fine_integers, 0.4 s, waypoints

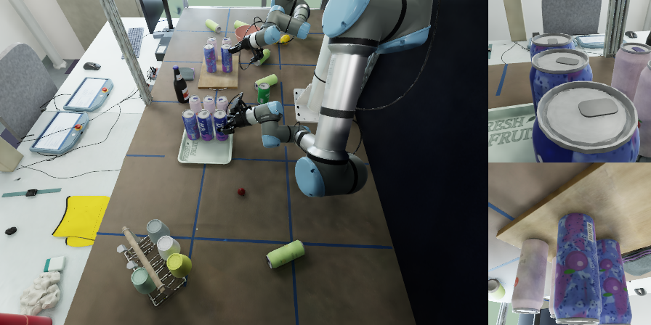R 487 -251 199, 67 -52 -53, 61 79 0, 88. L 527 259 95, 83 -19 -53, -22 -97 0, 66. Camera 379 1110 1009, 2 -57 -82, -100 -3 -1
48673,-25145,19949,6921,20425,-3849,8751,52703,25861,9548,26369,-2947,14607,6598

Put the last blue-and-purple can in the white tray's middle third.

50136,-29766,20803,6998,20423,-3892,8760,52683,25763,9710,26432,-2980,14558,8732
